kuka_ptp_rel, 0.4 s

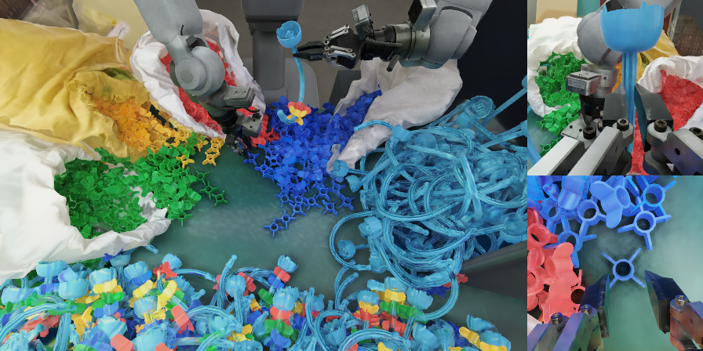R joints -125 -73 59 80 90 -19 -33, 553 -70 49, 6 29 -96, 97 -23 -1, 33. L joints 150 31 -111 -92 -88 -5 55, 490 43 341, 5 -99 -9, -100 -6 6, 10. Camera 983 -26 757, -45 0 -89, -1 100 0

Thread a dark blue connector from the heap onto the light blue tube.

R: PTP_REL {A1 -2.78, A2 -1.61, A3 0.47, A4 -1.66, A5 -0.08, A6 0.14, A7 1.29}
R: GRIP(33.8)
L: GRIP(0.0)
